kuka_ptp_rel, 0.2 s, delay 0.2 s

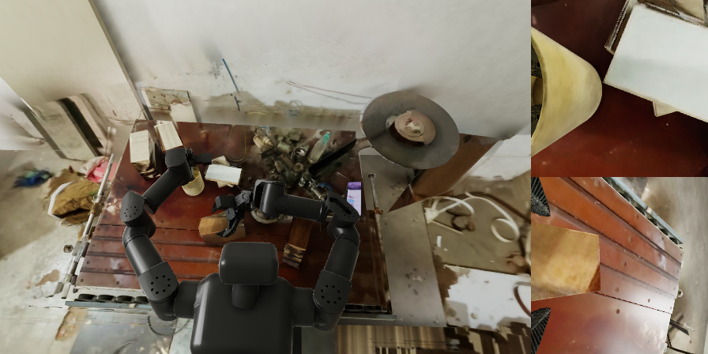R joints -76 -23 80 -110 -49 43 36, 319 184 144, -23 70 -68, 94 33 2, 95. L joints -76 42 -79 -69 -6 42 -80, 564 332 39, 0 -1 -100, -97 -26 0, 24. Camera -81 -49 1307, 49 2 -87, 5 -100 1

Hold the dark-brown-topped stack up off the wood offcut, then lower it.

R: PTP_REL {A1 -0.52, A2 -1.31, A3 -0.61, A4 -0.74, A5 -0.64, A6 0.02, A7 0.86}
L: PTP_REL {A1 -0.90, A2 0.39, A3 -0.06, A4 -0.82, A5 -0.25, A6 0.45, A7 -1.19}
L: GRIP(25.2)
